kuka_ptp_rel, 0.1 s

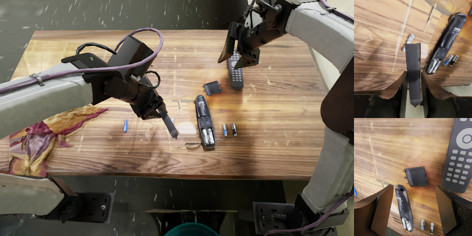R joints 12 124 108 -47 -21 20, 468 -139 102, 34 44 -83, 4 -89 -45, 65. L joints -36 89 64 -40 2 -68, 265 75 105, 33 -27 -90, 47 -78 41, 21. Camera 8 0 594, 44 5 -90, 6 -100 -2

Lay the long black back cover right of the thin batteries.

R: PTP_REL {A1 0.09, A2 -1.64, A3 -4.51, A4 5.66, A5 -4.84, A6 3.90}
R: GRIP(64.1)
L: PTP_REL {A1 3.42, A2 1.28, A3 -1.21, A4 6.10, A5 6.20, A6 0.67}
L: GRIP(0.0)
